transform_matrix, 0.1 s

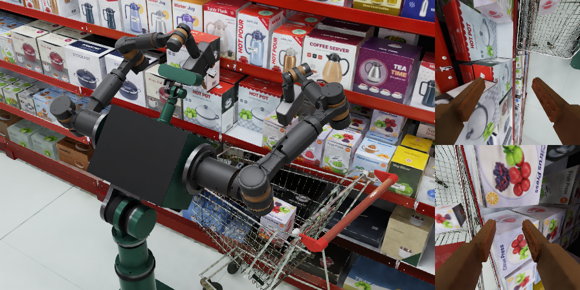R 747 -222 211, 48 8 -87, 88 -8 47, 28. L 602 92 356, 44 -7 -89, -90 -1 -44, 51. Base. Head 0 30. Camera -825 -908 1237, 69 46 -56, 56 -83 0
right matrix: 0.034 0.876 0.481 0.747 0.993 -0.085 0.083 -0.222 0.114 0.475 -0.873 0.211; gripper: 0.028
left matrix: -0.023 -0.897 0.441 0.602 -0.998 -0.009 -0.069 0.092 0.065 -0.442 -0.895 0.356; gripper: 0.051
base: 0.000 0.000 0.000
head: 0.000 0.522

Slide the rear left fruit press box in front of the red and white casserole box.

right matrix: 0.026 0.877 0.480 0.752 0.993 -0.076 0.085 -0.223 0.111 0.475 -0.873 0.200; gripper: 0.025
left matrix: -0.023 -0.897 0.442 0.602 -0.998 -0.009 -0.069 0.092 0.066 -0.442 -0.895 0.357; gripper: 0.050
